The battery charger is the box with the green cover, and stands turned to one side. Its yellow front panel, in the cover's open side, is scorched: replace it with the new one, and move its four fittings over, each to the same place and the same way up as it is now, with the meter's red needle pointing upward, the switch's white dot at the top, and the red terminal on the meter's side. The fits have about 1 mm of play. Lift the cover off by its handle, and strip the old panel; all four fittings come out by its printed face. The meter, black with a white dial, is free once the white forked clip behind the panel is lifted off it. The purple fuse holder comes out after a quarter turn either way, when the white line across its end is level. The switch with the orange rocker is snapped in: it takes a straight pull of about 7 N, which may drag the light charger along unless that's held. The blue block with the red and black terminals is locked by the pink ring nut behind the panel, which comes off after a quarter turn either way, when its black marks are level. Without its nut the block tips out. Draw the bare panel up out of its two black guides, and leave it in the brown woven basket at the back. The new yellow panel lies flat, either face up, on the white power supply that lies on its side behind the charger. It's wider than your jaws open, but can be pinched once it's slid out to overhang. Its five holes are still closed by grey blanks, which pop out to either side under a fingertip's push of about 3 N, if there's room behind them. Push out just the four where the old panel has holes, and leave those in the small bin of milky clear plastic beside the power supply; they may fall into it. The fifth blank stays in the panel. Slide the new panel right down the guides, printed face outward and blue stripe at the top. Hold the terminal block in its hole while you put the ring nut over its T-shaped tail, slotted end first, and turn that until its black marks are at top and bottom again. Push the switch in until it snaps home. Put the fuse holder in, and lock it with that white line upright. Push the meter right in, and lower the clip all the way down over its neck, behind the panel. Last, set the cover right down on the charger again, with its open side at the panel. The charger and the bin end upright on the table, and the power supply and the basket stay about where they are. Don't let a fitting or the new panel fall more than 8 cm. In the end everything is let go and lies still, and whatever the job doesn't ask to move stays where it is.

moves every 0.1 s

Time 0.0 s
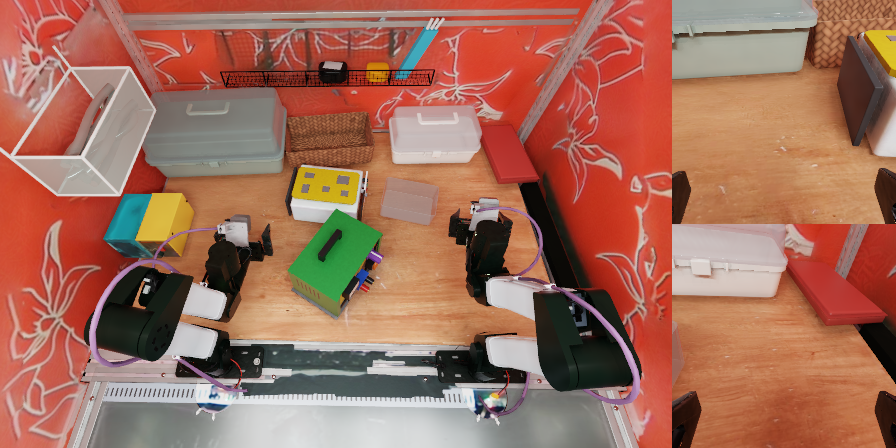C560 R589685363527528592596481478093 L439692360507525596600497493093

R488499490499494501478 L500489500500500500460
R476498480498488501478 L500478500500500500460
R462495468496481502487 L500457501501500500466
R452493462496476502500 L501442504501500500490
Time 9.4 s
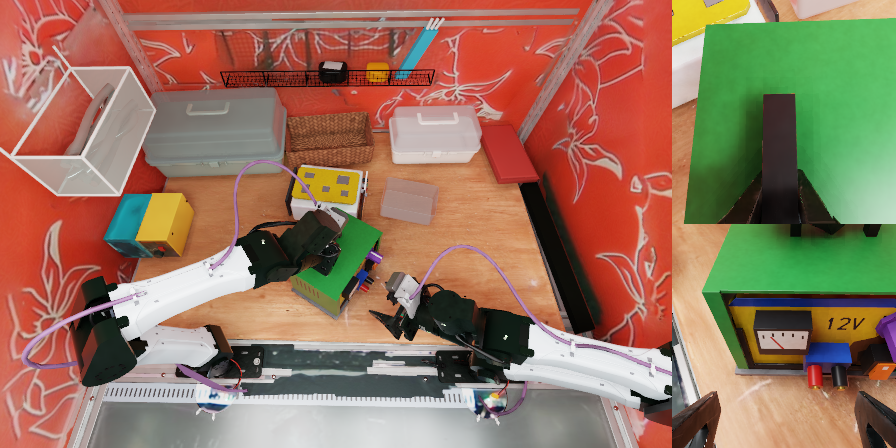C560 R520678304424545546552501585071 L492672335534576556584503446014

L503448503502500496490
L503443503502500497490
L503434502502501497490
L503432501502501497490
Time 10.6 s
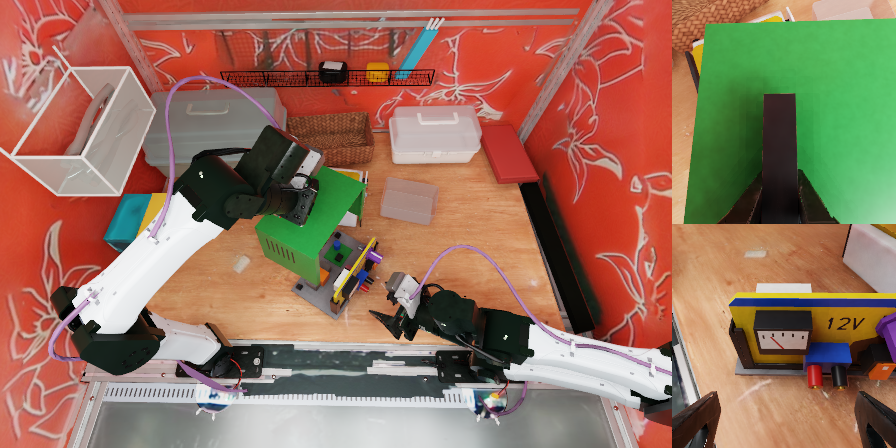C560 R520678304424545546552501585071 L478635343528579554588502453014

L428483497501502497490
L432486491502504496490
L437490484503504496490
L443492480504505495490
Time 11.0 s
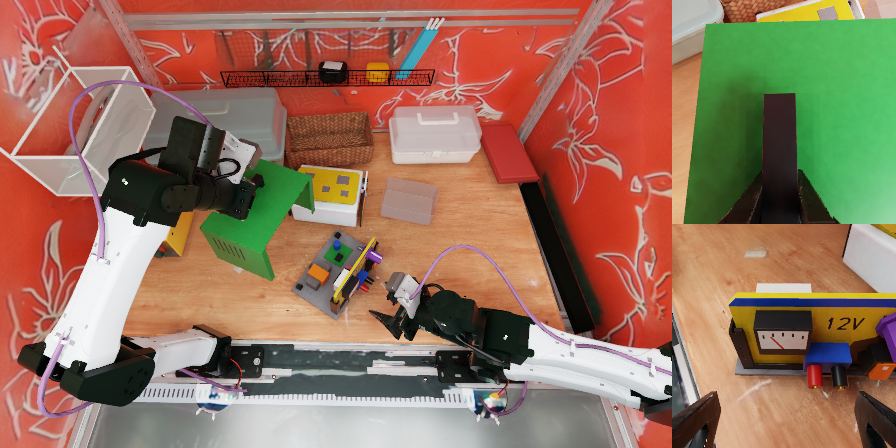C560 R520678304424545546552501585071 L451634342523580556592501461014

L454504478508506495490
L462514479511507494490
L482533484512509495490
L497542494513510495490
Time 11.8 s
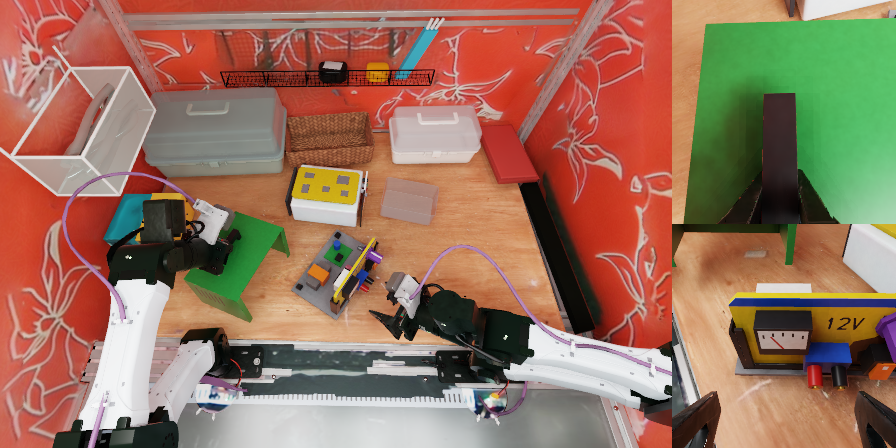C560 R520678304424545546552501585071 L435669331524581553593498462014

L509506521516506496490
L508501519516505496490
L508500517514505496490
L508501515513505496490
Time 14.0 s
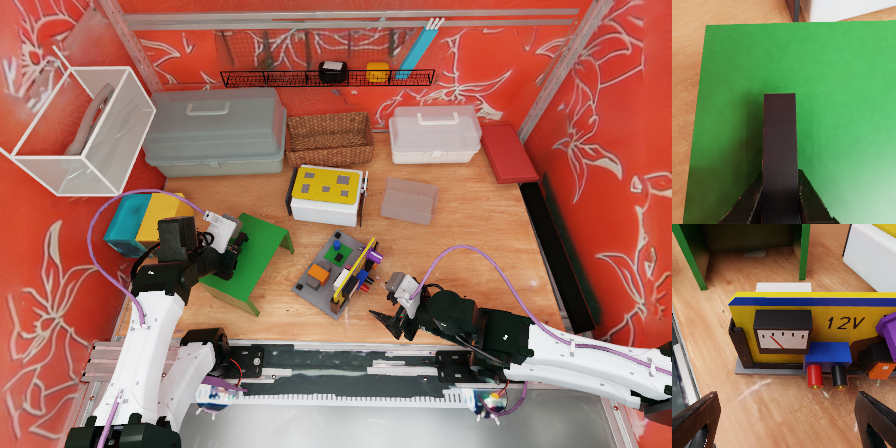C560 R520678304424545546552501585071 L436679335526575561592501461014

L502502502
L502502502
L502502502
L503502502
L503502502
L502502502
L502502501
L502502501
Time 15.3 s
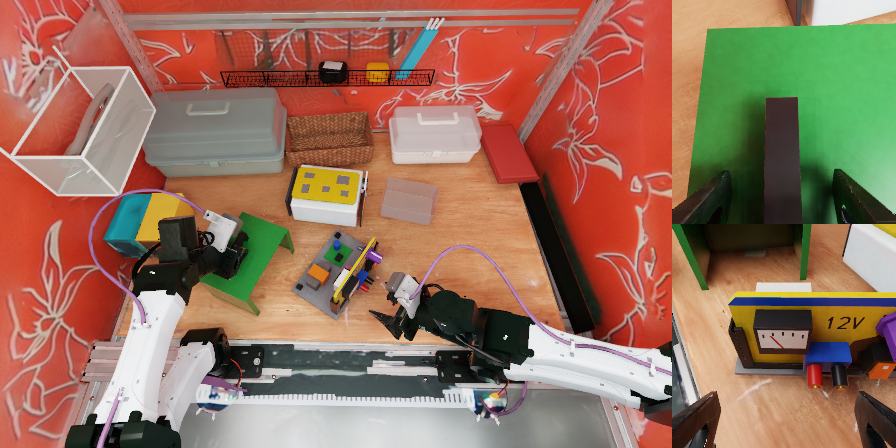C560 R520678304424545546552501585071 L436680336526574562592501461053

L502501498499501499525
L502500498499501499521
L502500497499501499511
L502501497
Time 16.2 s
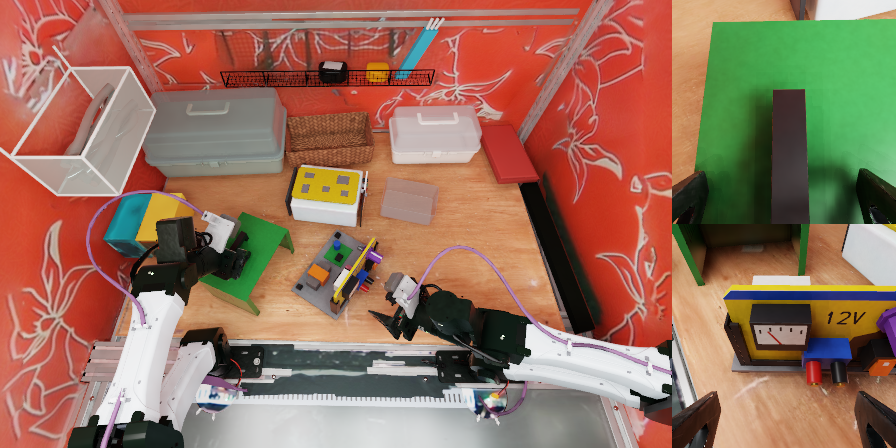C560 R520681305426547547553499585071 L434679335524574562593501463075

R490512513503504499500 L511454478496516500500
R486502511503502503500 L534459484495533499500
R483496510503501506500 L549476485492546499500
R482494509503500506500 L560492483490555497500
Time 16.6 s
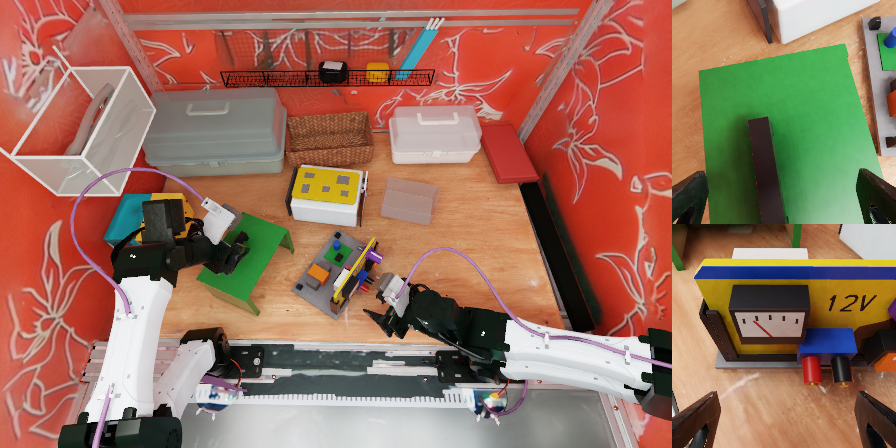C560 R517686307428550549555498583071 L441668334537577552580502440075

R482494509503500506500 L563493482492559495500
R481495507503499505500 L563487481497559491500
R481495506503498505500 L564482480500559488500
R480491507503498506500 L565480477502559483500
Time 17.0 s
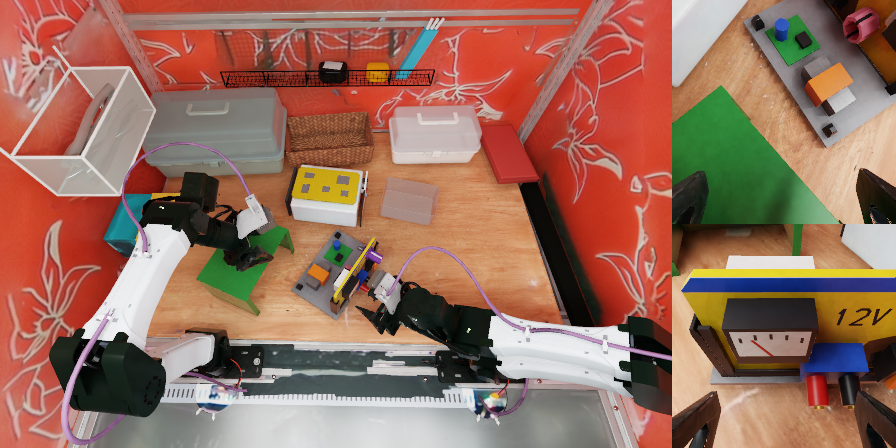C560 R513688309428549550556497583071 L459670334559579517536493407075

R478486508503498507500 L565481476501558480500
R478486509503498507500 L565482473500557476500
R478487509503497507500 L566481472500555473500
R477486509503497507500 L565488469499551469500
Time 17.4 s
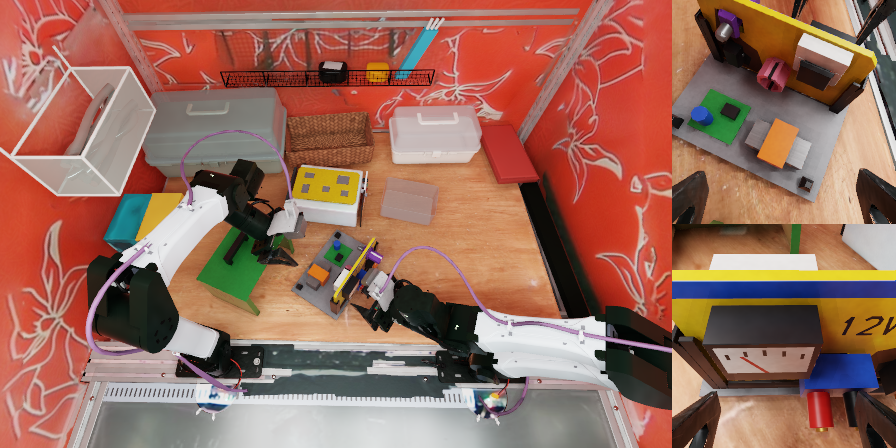C560 R511691312429549550556497582071 L479672331570569479480491402075

R477484509503497507500 L562495468498546467500
R479481506503497507500 L542505474497531473500
R482478505503497508500 L524509482498518480500
R483476502503498508500 L510498490499507486500
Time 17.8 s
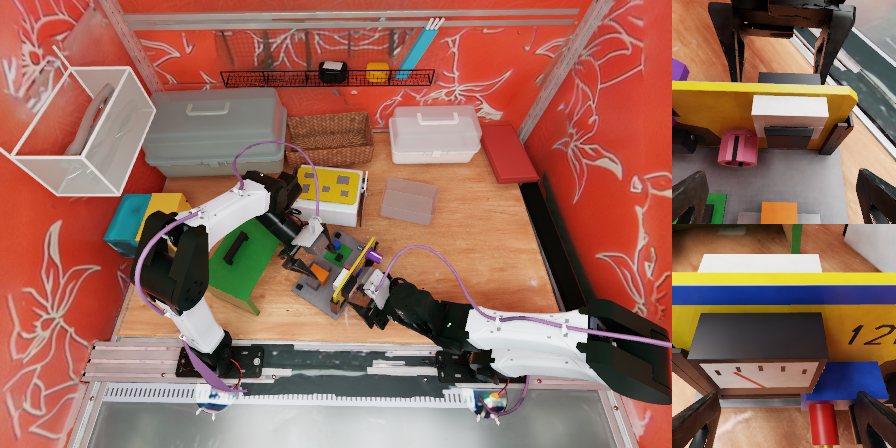C560 R509692313429549550556497583071 L492680324570556455448497415075

R484479500502497508500 L505491492498502490500
R485480499502497507500 L505487494496501492500
R486481499501497507500 L504487493495500494500
R486481499501498506500 L503487492494500494500
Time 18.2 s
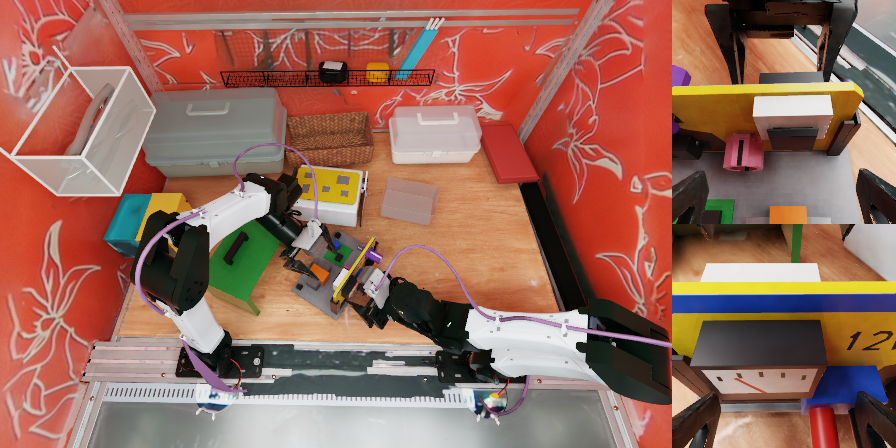C560 R508691313428548550556497583071 L493680325571555456446502416075

R486482499501498506500 L502487492494500495500
R486482499501497506500 L502487491493500495500
R487482500501498506500 L502487491493500496500
R486481500501498506500 L502487491493500496500
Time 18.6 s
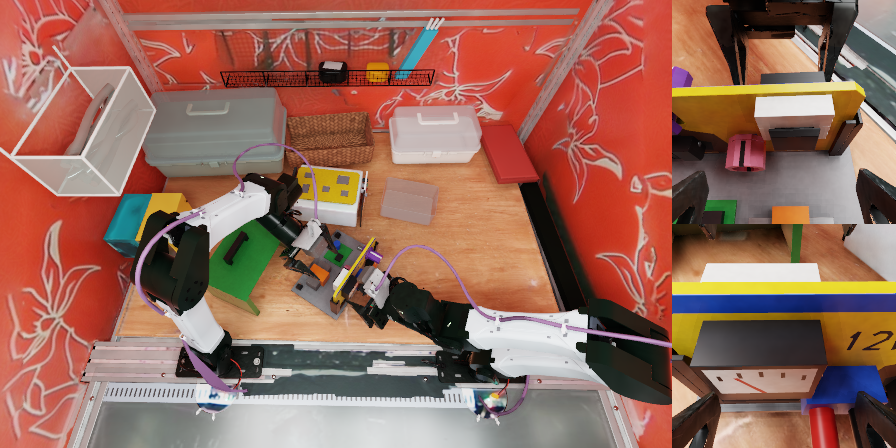C560 R508691313428548550556497583071 L493680325571554456446503416075

R486481499501497506500 L502487491493499496500
R486481499501497506500 L501487491492499496500
R486481499501498506500 L501487491492499496500
R486482499501497506500 L501487491492499496500
R486481499501498506500 L502487490492500496500
R487481500501498506500 L502487490492500496500
R486481499501497506500 L502487490492500496500
R500500500500500500500 L500500500500500500500
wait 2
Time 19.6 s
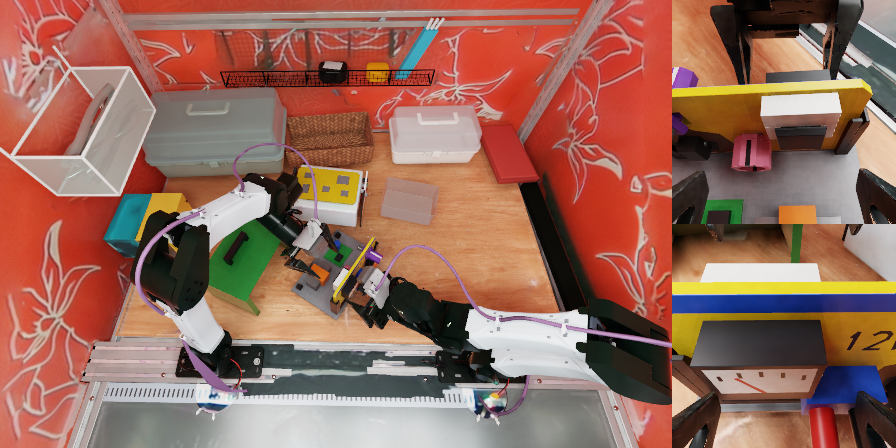C560 R508691313428548550556497583071 L493680326572555457446506416075

L498499497
L498499495497500502500
L498499496497500501500
L499500498499500501500
L499500500500500500500
hold
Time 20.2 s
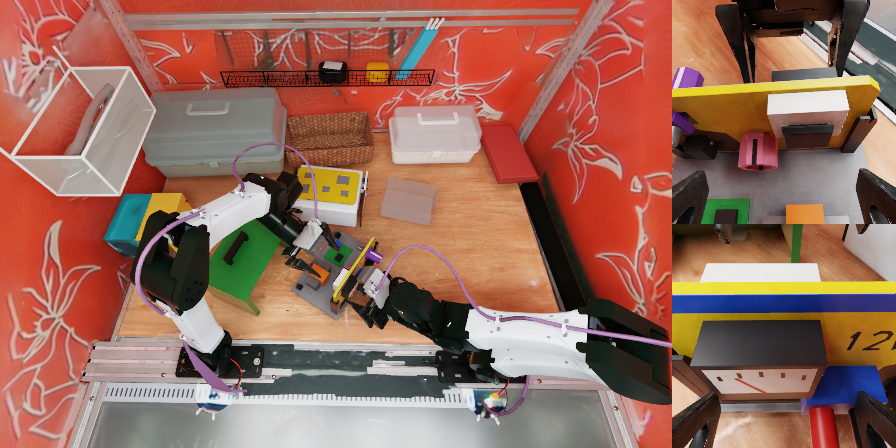C560 R508691313428548550556497583071 L494680327573555458446508416075

L499499498
L499499496
L498499496
L498499496
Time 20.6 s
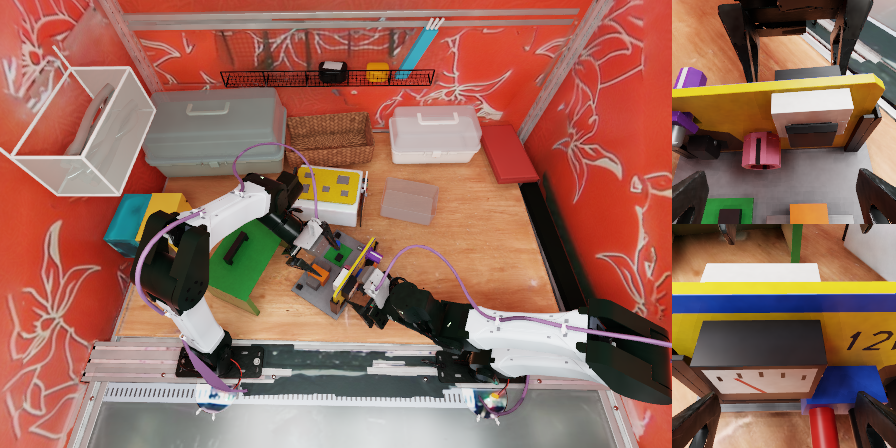C560 R508691313428548550556497583071 L494680327573555459446508416075

L498499496
L498499496497500501500
L498499496497500501500
L498499496497500501500
L498499495497500501500
L498499495497500501500
L498499496497500501500
L498499496
L498499496
L498499496
L498498496
L498498496
L498498496
L498498496
L499498496
L499498496
L499498496
L498498496
L498498496
L499498497
L499498497
L499498497
L499499497
L499499497
L499498497
L499498498
L499498498
L499498497
L499498497
R493491499500498503500 L499495494496500500500
R486482498500497507500 L499491491493500499500
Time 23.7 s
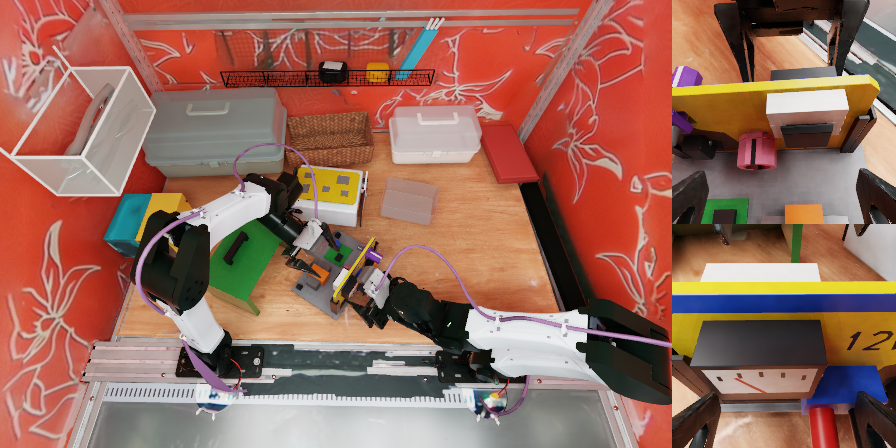C560 R508691313428548550556498583071 L494680327572555458446506416075

R484478499501497508500 L499488488491499499500
R481475499501496509500 L499485486490499498500
R482475499501496509500 L501486489491499497500
R482475499501497509500 L501487492493499496500
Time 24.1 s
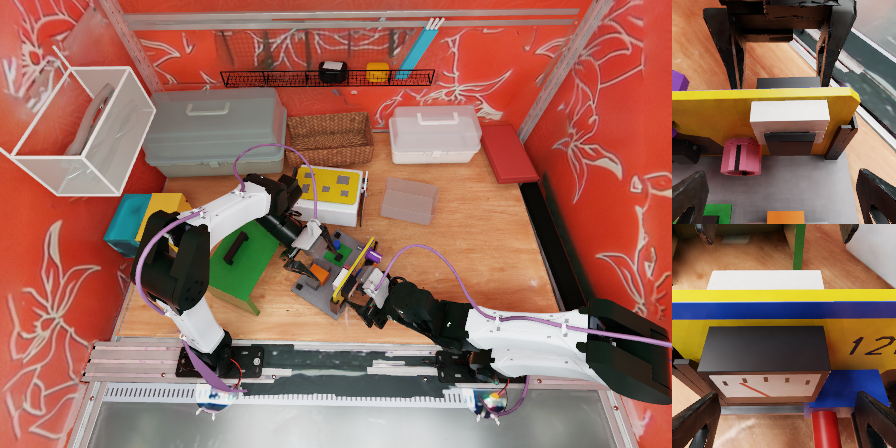C560 R507690313427547549555498583071 L493680324572553455446501416075

R487480500501498507500 L502489494495499496500
R493488502501500504500 L502490496497500496500
R495491503 L502490496497500497500
R495490503501501503500 L502491497497500497500
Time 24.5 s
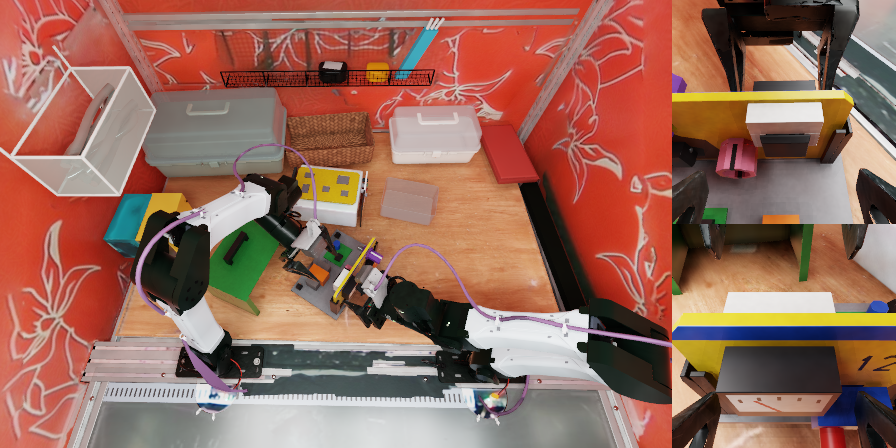C560 R506689313425545549554499584071 L493679323572552454446500416075

R495490503 L503491497497499497500
R495490503 L503491498498499497500
R495490503 L503491498498499497500
R495490503 L503491499498499497500
R495491502 L503491499498499496500
R494491502 L503491499498499496500
R495491502 L503491499498499497500
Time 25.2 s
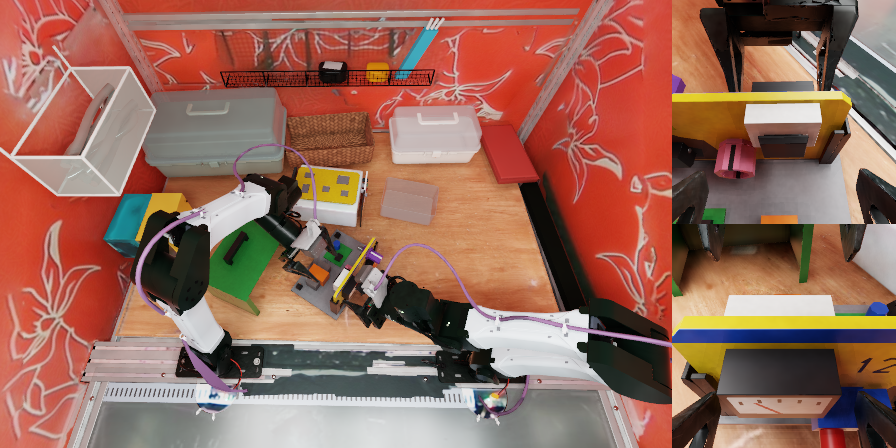C560 R506688313425545549554499584071 L493679323572552453446499416075

R495492502 L503491498498499497500
R496492502 L503491498498499497500
R496492502 L503491499498499497500
R496492502 L502491499498499497500
R496493501 L502491499498499497500
R496492501 L503491499498499497500
R496493502 L503491498498499497500
R496493502 L503491498498499497500
R496493502 L503491499498499497500
R496493501 L503491499498499497500
R496493502 L502491499498499497500
R493488503501501503500 L503491499498499497500
R490483504501502505500 L503491499498499497500
R490484504501502505500 L503491498498499497500
R493488504501502504500 L503491499498499497500
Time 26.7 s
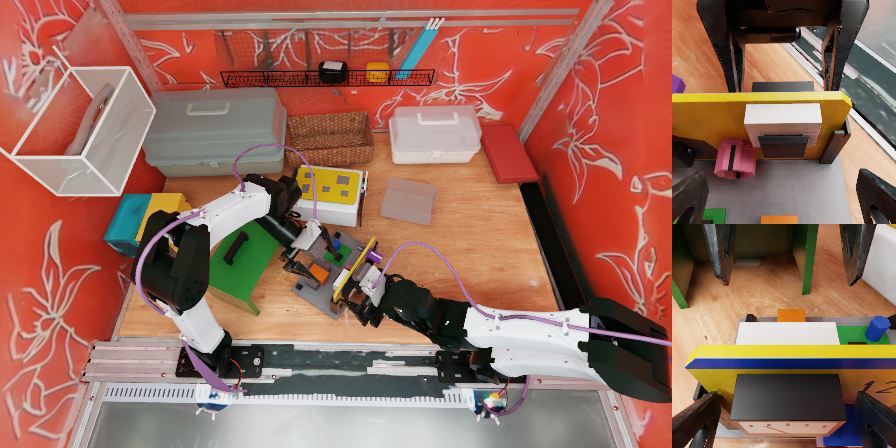C560 R504686313424543549554500584071 L493679323572552453446499416075

R499497502500501501500 L503491499498499497500
R501502500500500500500 L503491499498499497500
R501502500 L502491499498499497500
R501502499 L502491499498499497500
R501502499 L502492499498499497500
R501502499 L503492499498499497500
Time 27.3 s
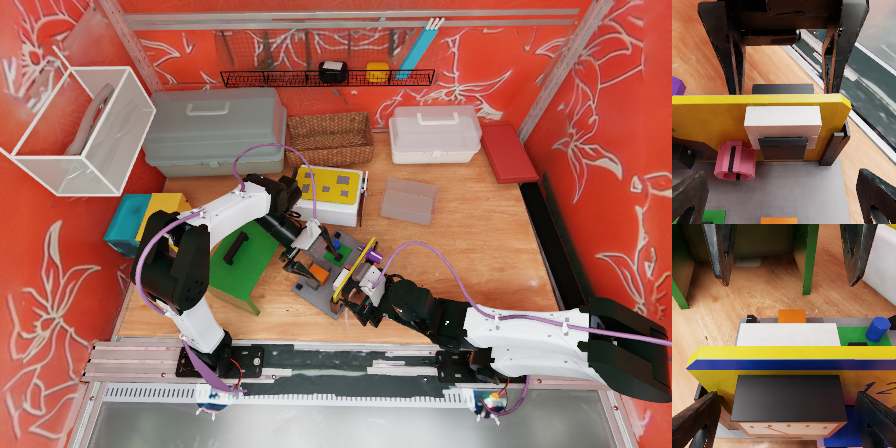C560 R504686313424543549554500584071 L493679323572551453446499416075

R501502500 L502492499499499497500
R501502500 L502493499
R501502500 L502493499
R501502499 L502493499
R501502500 L502493499
R501502500 L502493499
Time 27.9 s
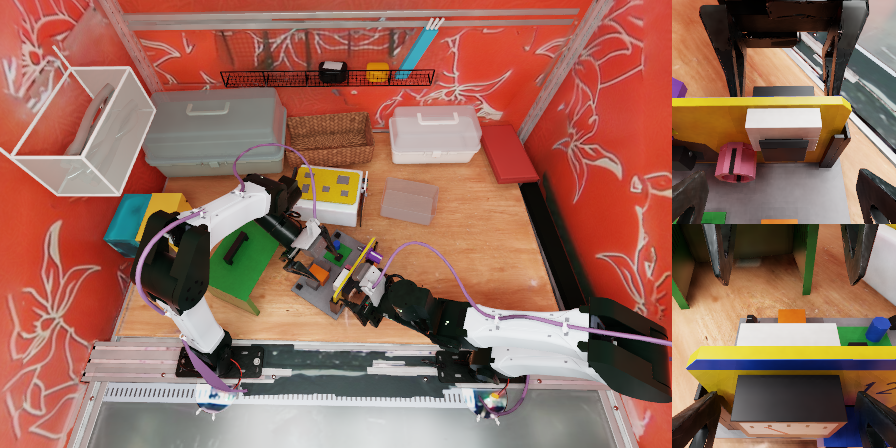C560 R504686313424543549554500584071 L493678323573550453446499416075

R501502500 L502494499
R501502499 L501495499
R501502499 L500496499
R501502500 L500496499
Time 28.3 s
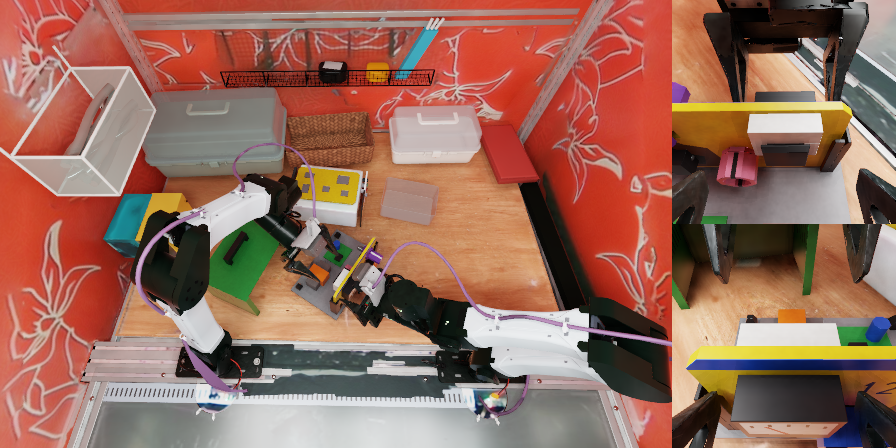C560 R504686313424542549554500584071 L493678323573549453447499416075

R501502500 L500497499
R501502500 L500497499
R501502499 L500497499
R502504499 L500497499
R502504499 L499497499
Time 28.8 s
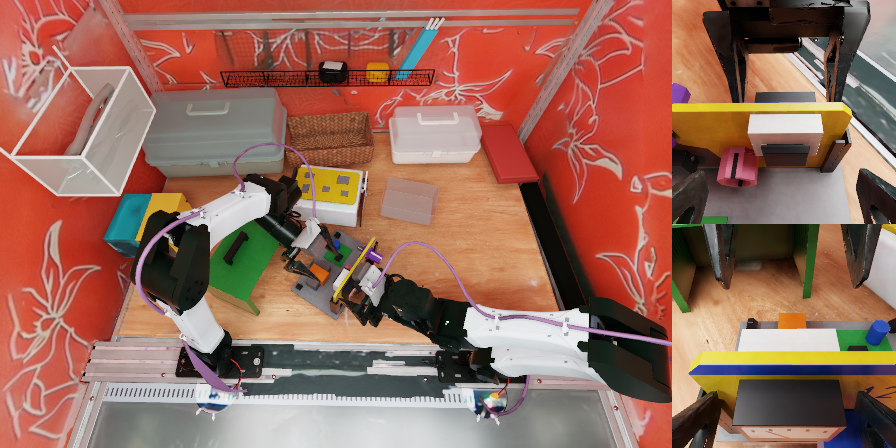C560 R504685313423542549554500584071 L493678323574549453447499415075

R502504500 L499497500
R502504499 L499497499
R502505499 L500497499
R502504499 L500497499
R506510500498502497500 L500497499
R509515500498503495500 L499497499
R509515499498503495500 L499497499
R509515500498503495500 L499497499
R505509500498502497500 L500497499
R502503500499501499500 L500497499
R502504500 L500497499
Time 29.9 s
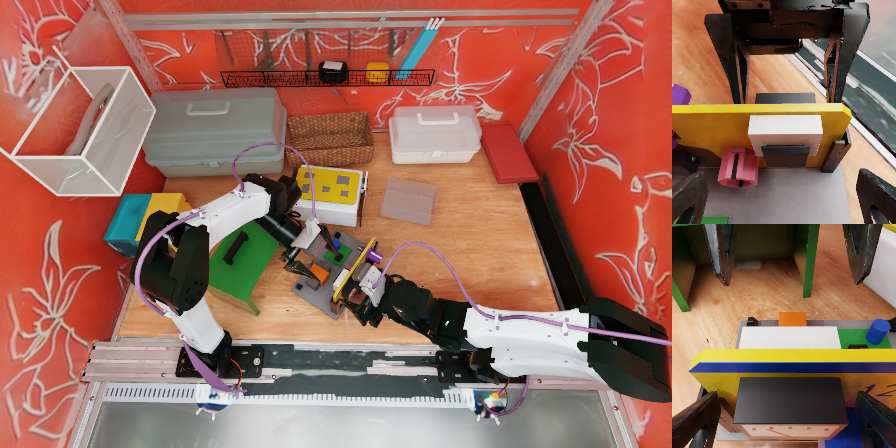C560 R504685313423542549554500584071 L493677323574549453447500415075

R502504500 L499498500
R502504500
R502504500
R502504500
R502504500
R502504500
R502503500
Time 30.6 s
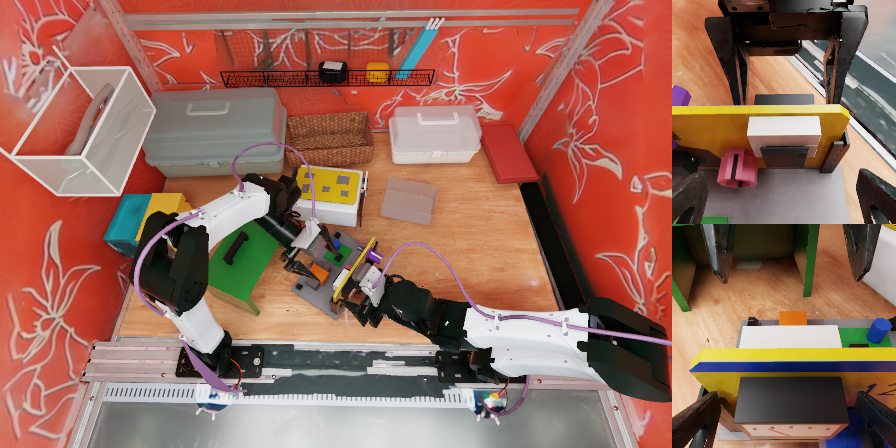C560 R504685313423542549554501584071 L493677323574549453447500415075

R502503500
R502503500
R502503501
R502503501
R502503501
R502503501500500499460
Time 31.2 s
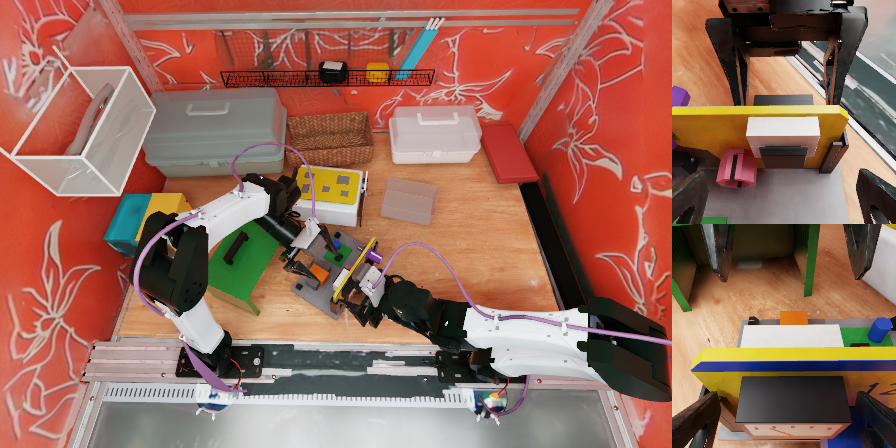C560 R504686313423542549554501584064 L493677323574549453447500415075

R502503501500500499460
R502502501500500499460
R501502499500499499460
R501502498500499499460
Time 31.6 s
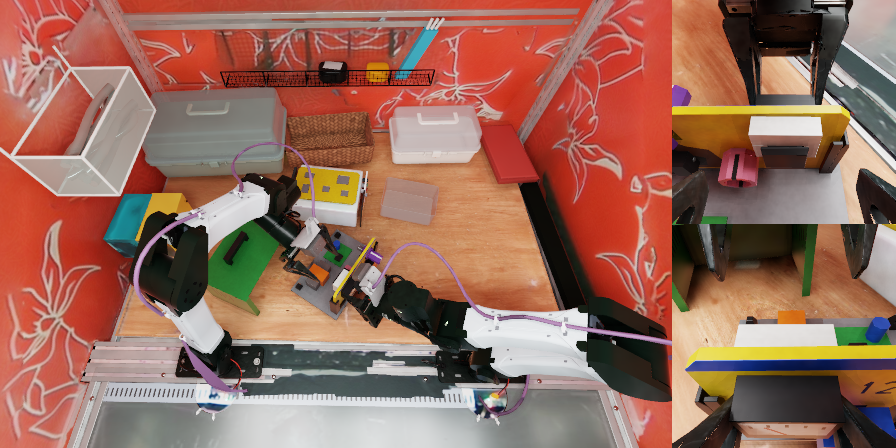C560 R504686313424542549555501584045 L493677323574549453447500415075

R501502498500499499460
R501502499 L505508496501501503500
R502502500 L509515493503501506500
R502502500 L514516490502501504500
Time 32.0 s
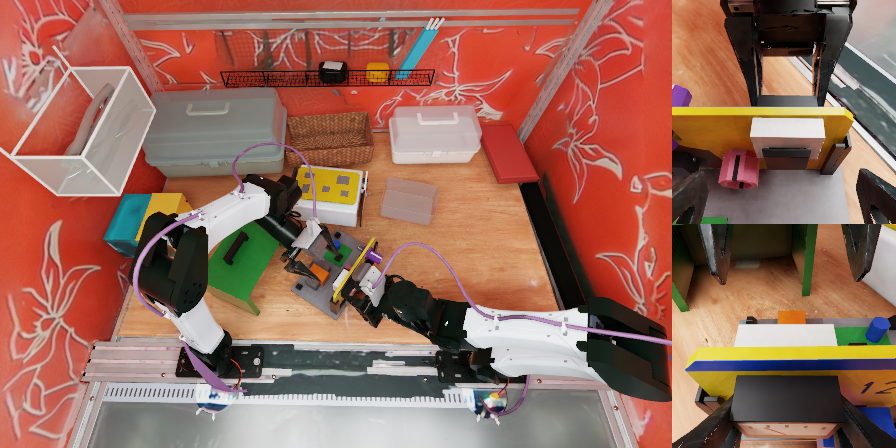C560 R504686313424542549555501584045 L494678322573549453447499415075

R501502499 L517515488501501502500
R501502499 L517516491
R501502499 L517516493
R502502500 L513513495
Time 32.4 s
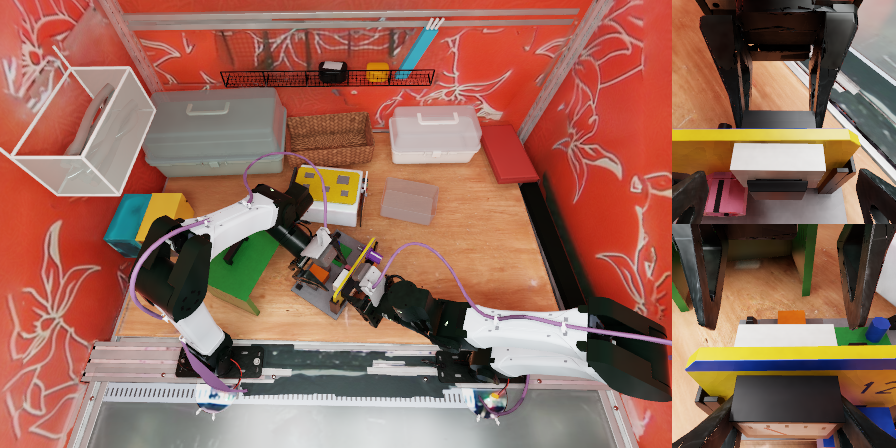C560 R504686313424542549555501584045 L499681318572550452446498416075

R502502499 L509509498
R501502499 L505504502
R501502499 L503501502503500499500
R502502500 L502501501
